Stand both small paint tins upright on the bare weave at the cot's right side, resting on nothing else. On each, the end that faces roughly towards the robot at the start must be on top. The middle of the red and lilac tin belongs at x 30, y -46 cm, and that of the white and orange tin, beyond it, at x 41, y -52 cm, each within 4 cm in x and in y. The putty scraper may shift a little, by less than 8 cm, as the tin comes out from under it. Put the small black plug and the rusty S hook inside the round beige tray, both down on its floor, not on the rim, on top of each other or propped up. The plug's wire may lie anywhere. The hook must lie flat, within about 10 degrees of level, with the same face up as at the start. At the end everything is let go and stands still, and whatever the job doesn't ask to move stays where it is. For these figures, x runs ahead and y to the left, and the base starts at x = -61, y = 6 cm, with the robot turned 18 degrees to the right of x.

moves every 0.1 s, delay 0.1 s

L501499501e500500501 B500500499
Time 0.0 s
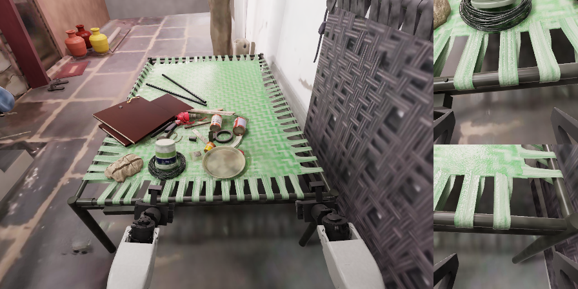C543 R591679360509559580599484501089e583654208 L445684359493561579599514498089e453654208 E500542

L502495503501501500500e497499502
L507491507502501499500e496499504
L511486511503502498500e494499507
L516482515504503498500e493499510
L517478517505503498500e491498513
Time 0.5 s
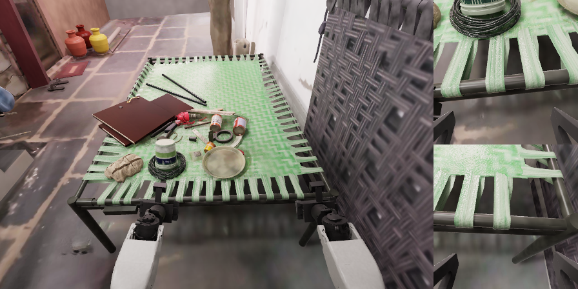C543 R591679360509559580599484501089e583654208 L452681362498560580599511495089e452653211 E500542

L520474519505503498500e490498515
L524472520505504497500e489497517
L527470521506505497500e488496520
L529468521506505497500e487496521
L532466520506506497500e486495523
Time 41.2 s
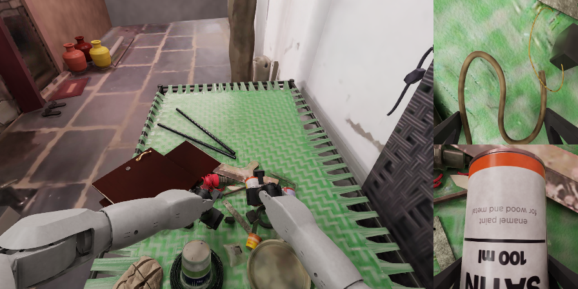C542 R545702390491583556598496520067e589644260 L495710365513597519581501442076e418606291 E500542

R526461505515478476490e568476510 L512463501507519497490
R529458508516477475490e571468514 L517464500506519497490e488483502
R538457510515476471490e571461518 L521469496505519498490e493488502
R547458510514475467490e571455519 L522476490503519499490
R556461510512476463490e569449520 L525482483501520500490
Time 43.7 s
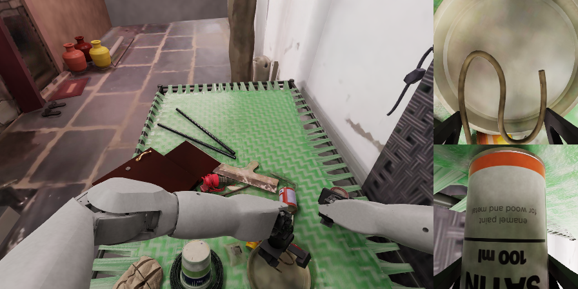C542 R628695385554557562420512559067e644594282 L555699324512598487431499428076e452601306 E500542

R499508502e496521488 L516496501e509513493
R502513494 L512493505e503516489
R501511493 L509496502
R498502499e499508493
R498498501e500506494 L502494506e499501498
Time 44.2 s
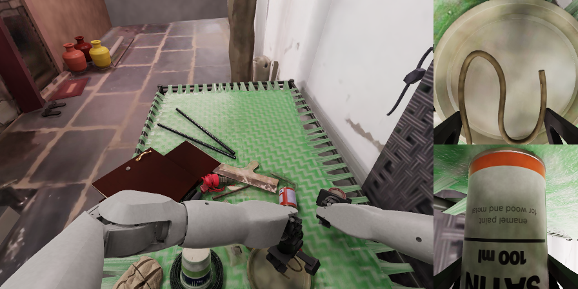C542 R628697387554556562420512559067e642600278 L559701321512598487429499430076e455607304 E500542

L502492509e499500499
R500503496 L503492509
L500496505
R500497501 L500496505
R501497501 L500496504
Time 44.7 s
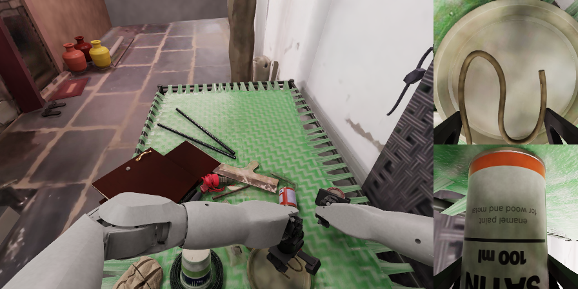C542 R628698386554556563420512559067e642602277 L560700323512598487429500429076e456608303 E500542

R501497501 L500497502
R500497501 L500498501
R500497501 L501497500
R500497501 L501497500
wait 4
R500499500500500500524 L501502500
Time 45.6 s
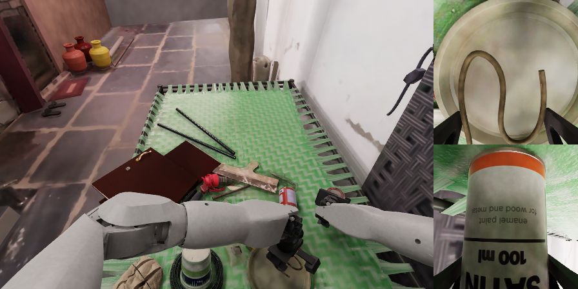C542 R627698386554556563420512559067e642602277 L560699323512598488429500429076e456608303 E500542

R500498500500500500524 L501505500
R500498500500500500521 L502511500e504518486
Re500510489 L504517498499500499490e506525481
R499498498e501511487 L504527492497500499490
R498503492 L502531489497501501490
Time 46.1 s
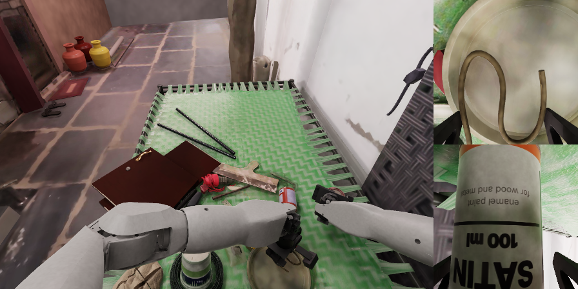C542 R627694390554554564420509559089e642603276 L560705326513598488430501429076e457614299 E500542

R495500485 L505521494
R492488487 L507514497e510519482
R490471488 L505508500500500499514e506520481
R490460487e519487486 L501511493
R490453491502501503500e520486485 L498510487497500501508
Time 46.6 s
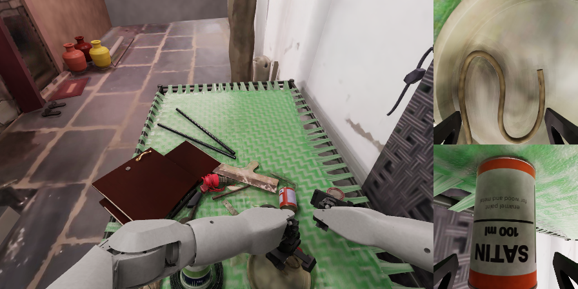C542 R621689380554556562420512559089e646602272 L562712326514598488429501429087e461621293 E500542

R491455490503502505500 L499503494
R492467491506506511500 Le501507492
R493475495509509517500 L500499499e501508491
R493486499511512522500 L501497496
R494495499513514525500 L499493494
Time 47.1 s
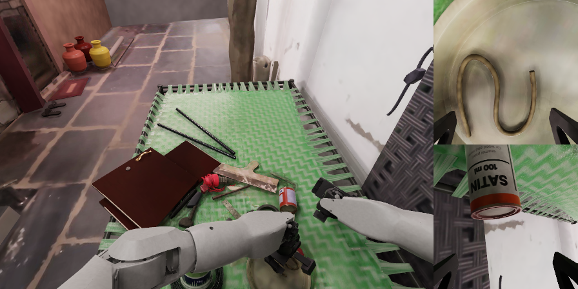C542 R616673379548561563429484569089e652599266 L562714325513598487429500429087e460623291 E500542

R492501498513515527500 L497480502
R492503496512515527500 L496471505
R493503496512515526500 L487465513501498500500
R493502497513515526500 L479463517501497500500
R490504496512516526500e491530473 L469467520501493500500
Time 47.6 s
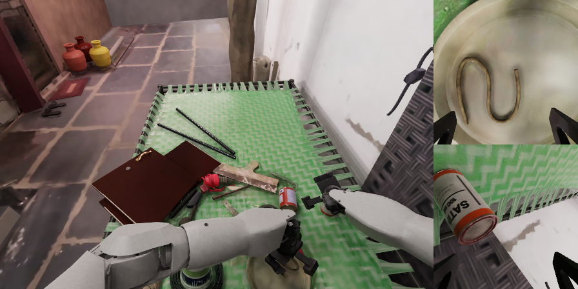C542 R611673380534565568470439573089e652605259 L559702325513598486430500429087e454621292 E500542

R487508494511516527500e484538471 L463473523501489500500
R479511494511520530500e475546470 L456482524500483500488
R471514493511523535500e463555469 L452488524500479500488
R468516492510527538500e451563466 L451492525500477499484
R468518491510530540500e438568463 L451496522500476499490
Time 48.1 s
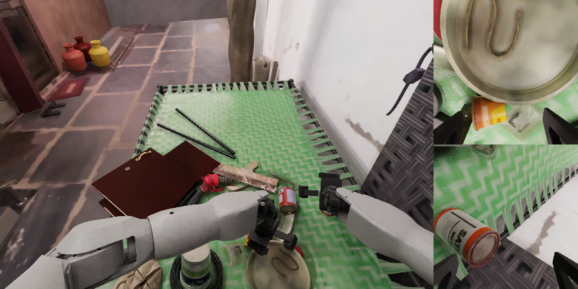C542 R606674380527566570511425566089e645619250 L540693337518598492454501411069e437618290 E500542

R466521490509532541500e424573460 L456498522500475498489
R465523488509533543500e409574458 L461499524500475497494
R465524488509535545500e394573456 L469500527499474496495e482507482
R466524488509538548500e377570455 L475501528499474495500e489509482
R467524487510541551500e360565456 L481500531500474493500
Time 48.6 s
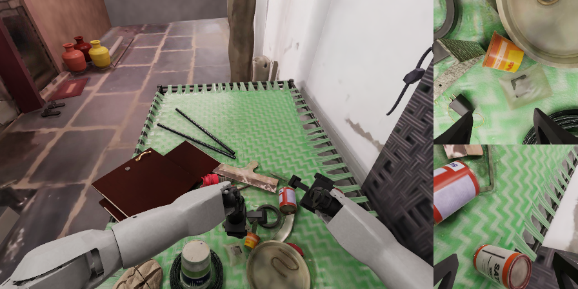C542 R593676381519567571554432549089e625637242 L522693350526596501499502400056e426622282 E500542

R466526486511544555500e343559457 L484502531501473492500
R467532486511547557500e331551460 L486509525499475495500
R468538486511549560500e321541464 L488514521497477496500
R473548489510550560500e325531472 L494516518497483500500
R478557491509550559500e331521479 L494518518497487503500e520503505
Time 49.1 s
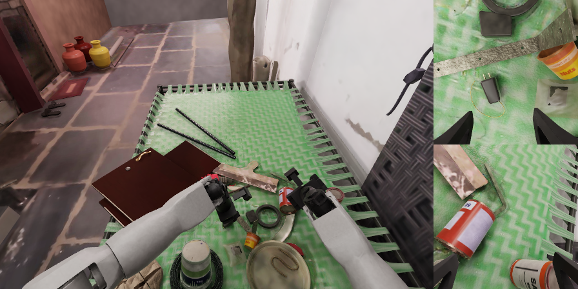C542 R585677383513567573582451530089e601649238 L515697364531594514540500408056e430629276 E500542

R484566493507548555500e347513487 L495517516496493505500e517495513
R488572494506546552500e364507493 L495513515496497506500
R491571492504541545500e385503496 L495506515499498506500
R492568491502536539500e407500497 L498501510500499504500
R492558489501529531500e427498498 L498498505
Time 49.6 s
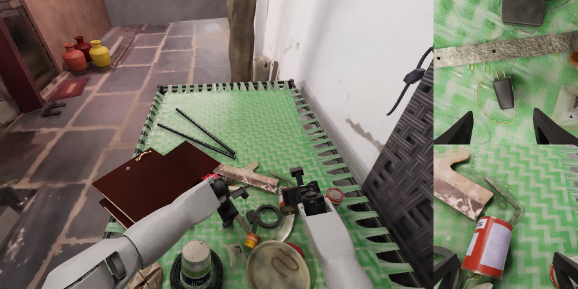C542 R583685385511566575598481502089e577653236 L515706369521597510545500411056e437628280 E500542

R492545489500521522500e447497497 L497494506
R493529490499512513500e467497497 L495492509
R496512494499503504500 L493494508e501501497
R504500498 L494496504e502503495
R514498498 L496498501
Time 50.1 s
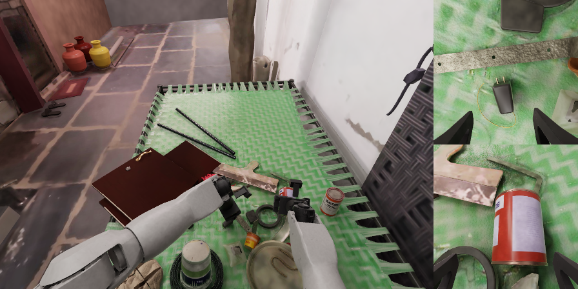C542 R577699382508569572599503486089e562653235 L515704371521597512546501411056e436625283 E500542

R513498499
R511498499 L499497501e503502497
R507499499 L499496503e503503496
R504499499 L500497501
R502499499 L501500497
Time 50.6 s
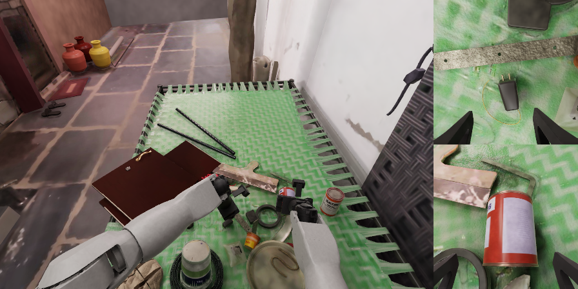C542 R580698382510569572599501485089e562653235 L514704370521597511546500411056e436626283 E500542

R502499500 Le503502497
R501498500 L499496503e504503497
L500496503e503502497
Le503503497
hold
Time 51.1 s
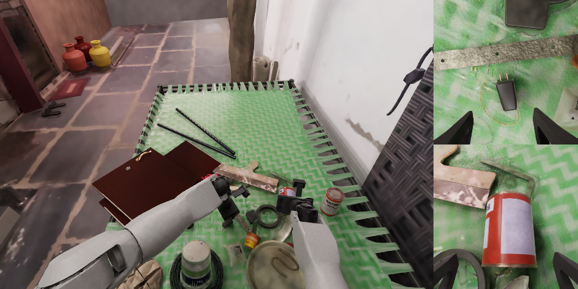C542 R580698382510569572599501485089e562653235 L514704371521597512546501411056e436625283 E500542

L501501496
Le502502497
L499495504e504502497
R500498500 L499496503e504503497
hold
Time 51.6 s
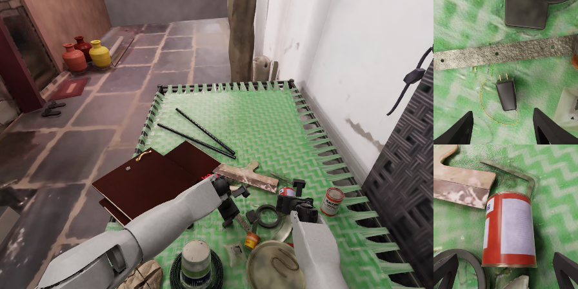C542 R580698382510568572599501485089e562653235 L513703372521597512546501411056e436625283 E500542

L502503494
R500498500
L499494504e503502498
L499494504e503502497
hold
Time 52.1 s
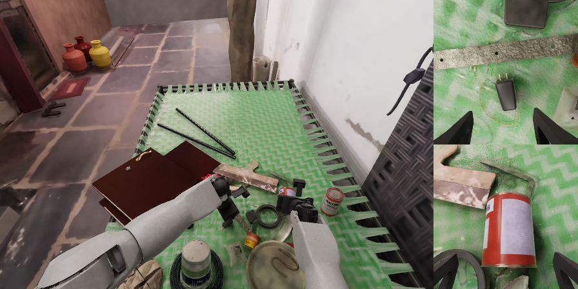C542 R580698382510568572599501485089e562653235 L513703372521597512546501411056e436625283 E500542

L501503495
Le503503497
L500495504e504503496
L500497501e504503496
L501501497
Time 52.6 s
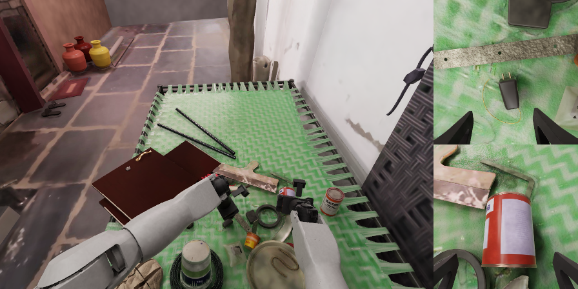C542 R580698382510568572599501485089e562653235 L513703372520597512546502411056e436625283 E500542

L501502495
L499498501e503502497
L499493506e504502497
L500497501
L501501496
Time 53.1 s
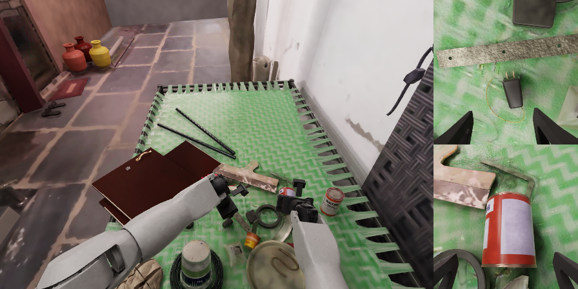C542 R580698382510568572599501485089e562653235 L513704371521597511546500411056e436625283 E500542

Le503502496
L500497502e504503496
L500497501e503503497
L501500498
L502501496
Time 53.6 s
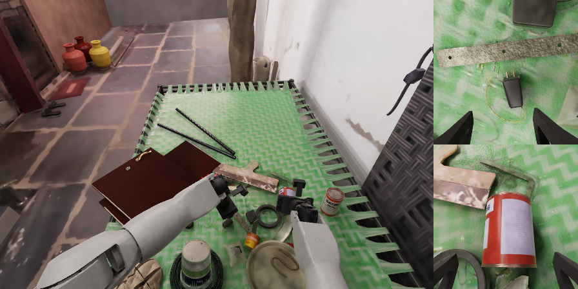C542 R580698382510568572599501485089e562653235 L513705370521597511546500411056e436625283 E500542

R500498500 L499497502e503501497
L499494504e503502497
L500498501
L501501496
Le503502497
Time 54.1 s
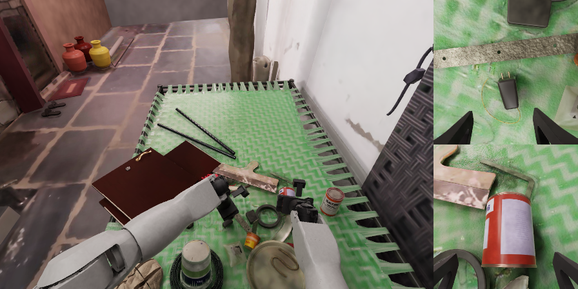C542 R580698382510568572599501485089e562653235 L514705369520597510546500411056e436625283 E500542

L499496503e504503496
L500496502e504503496
hold
L502502495
L499498502e503502497
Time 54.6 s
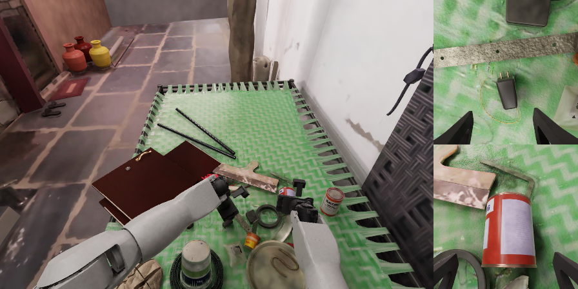C542 R580698382510568572599501485089e562653235 L514706368521597509546499411056e435625283 E500542

L499495504e504503497
hold
L502502495
L499498501e503502497
L499495504e503502497
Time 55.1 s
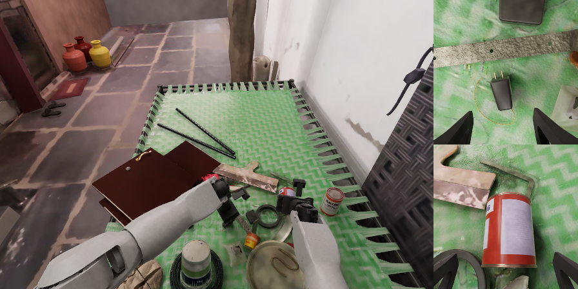C542 R580698382510568572599501485089e562653235 L514705369521597510546499411056e436625283 E500542

L499497502e503502497
L501500498
L502502495
Le502501497
L499495504e503502497
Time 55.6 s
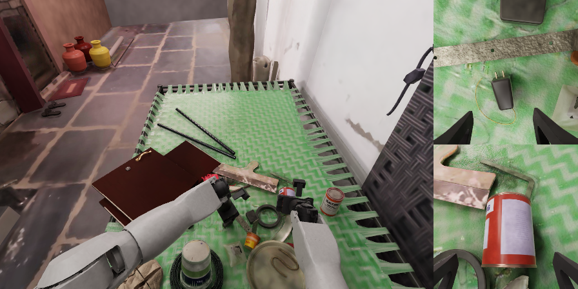C542 R580698382510568572599501485089e562653235 L514706369520597510546499411056e436625283 E500542

L500496503e503502497
L500498500e503502497
L501500498
R500498501 L502501496
L499498501e502502497
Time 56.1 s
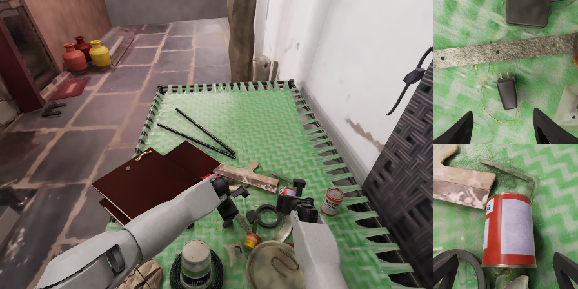C542 R580698382510568572599501485089e562653235 L514706369520597510546500411056e436625283 E500542

L499495504e503502497
L500498501
L501501496
hold
L499496502e503502497
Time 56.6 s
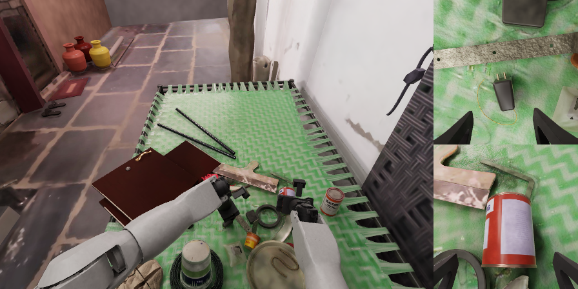C542 R580698382510568572599501485089e562653235 L514706369521597510546499411056e436625283 E500542

L500496503e503502497
L500497501e503502497
hold
L501502495
L499498500e503502497
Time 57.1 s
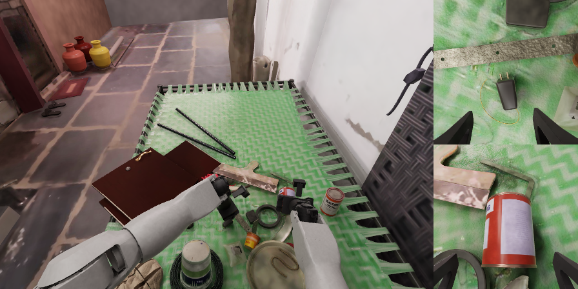C542 R580698382510568572599501485089e562653235 L514706368520597510546499411056e436625283 E500542

L499495504e504503496
L500498501
L501501496
hold
L499496503e503502497
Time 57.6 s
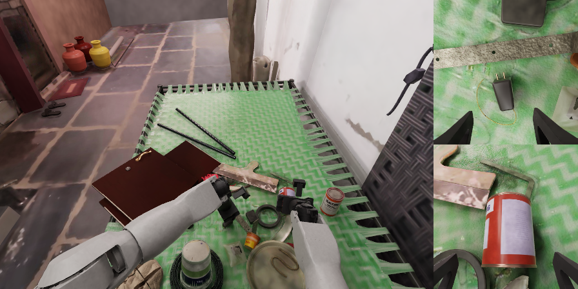C542 R580698382510568572599501485089e562653235 L514706369521597510546499411056e436625283 E500542

L500496503e503502497
hold
L501502495
hold
L499495504e503502498
